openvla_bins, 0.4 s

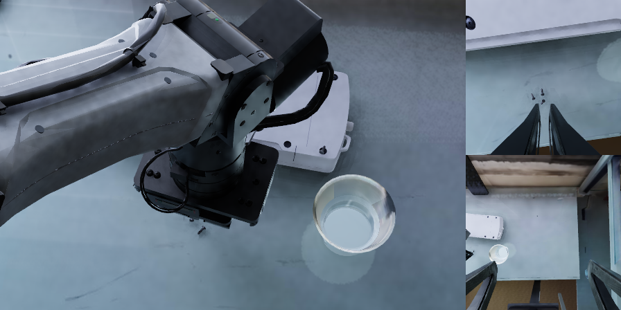R 281 -68 489, 1 -8 100, 100 7 0, 98. L -23 46 727, -3 42 91, 95 29 -10, 13. Camera 719, 3 -41 -91

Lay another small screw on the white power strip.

128 128 128 128 128 128 255 128 128 129 128 128 128 32
